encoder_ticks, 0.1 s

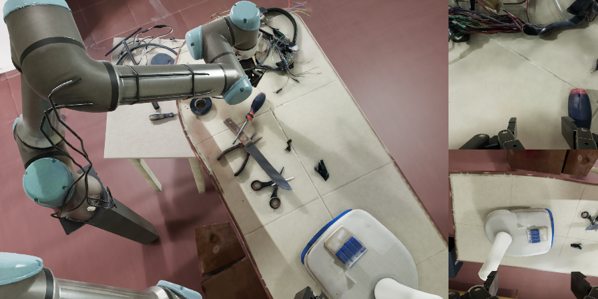R joints 44 -128 111 -95 -70 -42, 372 -333 434, 49 -2 -87, 0 100 -2, 87. L joints 82 -63 97 -121 -94 -214, 618 297 73, -5 -7 -100, 44 -90 4, 57. Camera 250 -163 1149, 18 27 -95, 83 -55 0
2548,594,3310,962,1252,1566,87,2983,1328,3150,669,979,-388,57

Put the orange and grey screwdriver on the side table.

2548,594,3310,962,1252,1566,87,2909,1376,3077,708,989,-462,58
